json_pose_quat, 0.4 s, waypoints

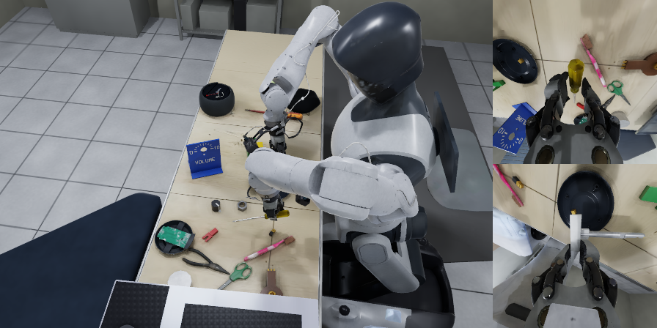R 294 -44 130, -16 28 -95, 35 -88 -32, 17. L 289 189 124, -18 -6 -98, -7 100 -5, 22. Camera 291 835 1122, 9 -64 -76, -99 -15 1
{"right": {"position": [0.294, -0.044, 0.130], "rotation": [0.153, -0.969, -0.188, 0.054], "gripper": 0.017}, "left": {"position": [0.289, 0.189, 0.124], "rotation": [0.093, 0.035, -0.995, 0.029], "gripper": 0.022}}

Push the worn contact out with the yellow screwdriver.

{"right": {"gripper": 0.000}, "left": {"position": [0.298, 0.188, 0.117], "rotation": [0.075, 0.295, -0.952, 0.000], "gripper": 0.000}}
